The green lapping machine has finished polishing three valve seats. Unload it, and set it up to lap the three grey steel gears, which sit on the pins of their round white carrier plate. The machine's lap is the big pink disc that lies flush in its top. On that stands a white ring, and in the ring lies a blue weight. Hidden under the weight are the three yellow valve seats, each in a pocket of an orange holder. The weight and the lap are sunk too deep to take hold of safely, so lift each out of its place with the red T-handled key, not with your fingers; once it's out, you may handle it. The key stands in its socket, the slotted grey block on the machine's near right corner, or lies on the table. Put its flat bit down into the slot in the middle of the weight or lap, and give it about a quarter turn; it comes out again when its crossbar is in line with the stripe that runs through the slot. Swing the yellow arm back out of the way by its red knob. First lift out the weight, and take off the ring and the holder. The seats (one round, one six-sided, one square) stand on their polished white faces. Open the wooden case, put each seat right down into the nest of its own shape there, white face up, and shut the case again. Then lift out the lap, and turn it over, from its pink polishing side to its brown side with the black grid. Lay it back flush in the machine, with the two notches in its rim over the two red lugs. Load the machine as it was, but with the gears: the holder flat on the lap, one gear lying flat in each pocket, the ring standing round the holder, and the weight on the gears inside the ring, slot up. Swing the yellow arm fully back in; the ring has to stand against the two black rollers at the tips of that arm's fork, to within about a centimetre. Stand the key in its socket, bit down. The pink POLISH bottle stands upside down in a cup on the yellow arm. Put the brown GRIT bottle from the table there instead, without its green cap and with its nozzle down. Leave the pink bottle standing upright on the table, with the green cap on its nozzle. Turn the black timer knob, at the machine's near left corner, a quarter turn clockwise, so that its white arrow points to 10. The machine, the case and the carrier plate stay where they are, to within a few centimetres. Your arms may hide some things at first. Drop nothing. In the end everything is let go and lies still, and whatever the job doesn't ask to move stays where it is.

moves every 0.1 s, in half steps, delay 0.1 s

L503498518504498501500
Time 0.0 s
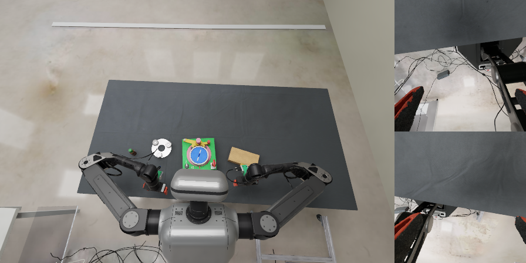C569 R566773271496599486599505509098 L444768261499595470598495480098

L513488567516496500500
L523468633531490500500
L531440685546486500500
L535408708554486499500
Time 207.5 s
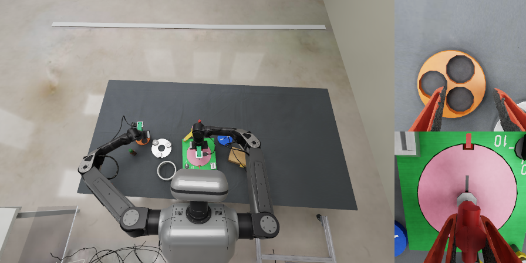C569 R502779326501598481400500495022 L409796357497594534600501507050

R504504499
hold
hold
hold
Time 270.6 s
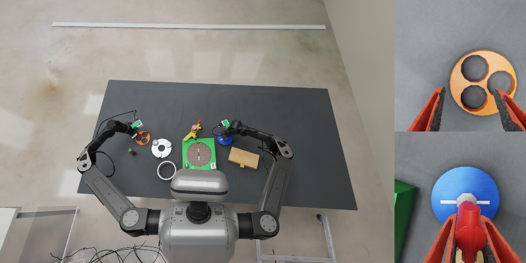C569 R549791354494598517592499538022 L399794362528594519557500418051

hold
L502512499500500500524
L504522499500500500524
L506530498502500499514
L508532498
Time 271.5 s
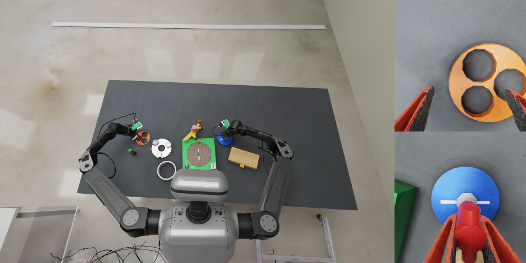C569 R549791354494598517593499538022 L397801361527594520558501418075

L511526501499500498500
L511526503
L513522501
L513514501
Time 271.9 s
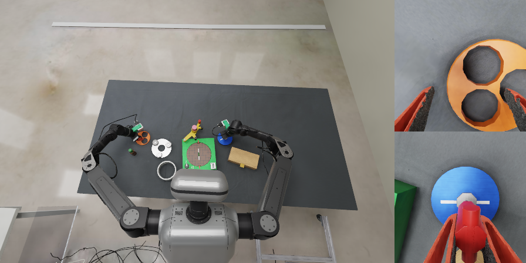C569 R549791354494598517593499538022 L397805361526594520558501419075

L511510503
L511508503499500498460
L513506503499500498460
L511504501499502498460
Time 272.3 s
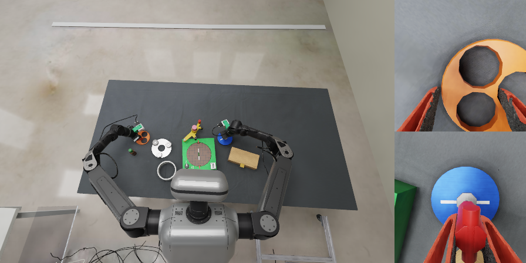C569 R549791354494598517593499538022 L397807361526594520558501419061

L511504501500502500460
L511504501500502500460
L511504501499502498460
L509494502
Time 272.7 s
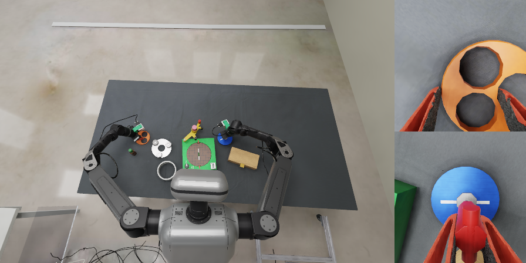C569 R549791354494598517593499538022 L398807361527594520558501418059

L504488501
L500476500
L498468499
L495462504
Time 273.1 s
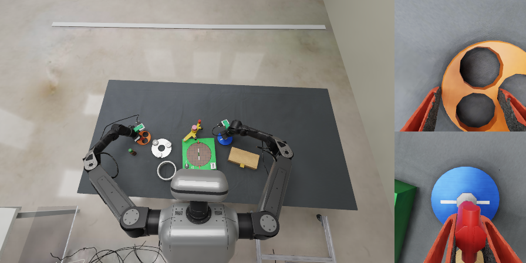C569 R549791354494598517593499538022 L401805361528594518556499417059

L488462501
L489462499
L490466501
L490478501
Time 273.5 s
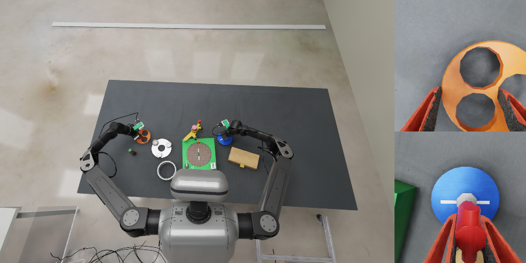C569 R549791354494598517593499538022 L400799361528594518557499418059

L490490501
L491494498
L491496498
L491496498
L491496498
L494496500
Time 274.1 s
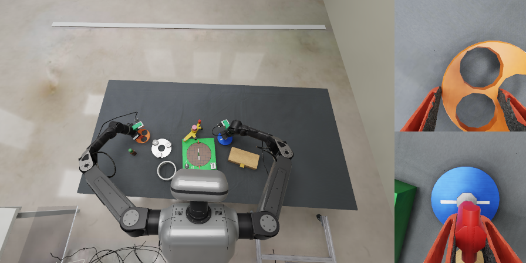C569 R549791354494598517593499538022 L400798361528594519557499418059

L496496501
hold
hold
hold
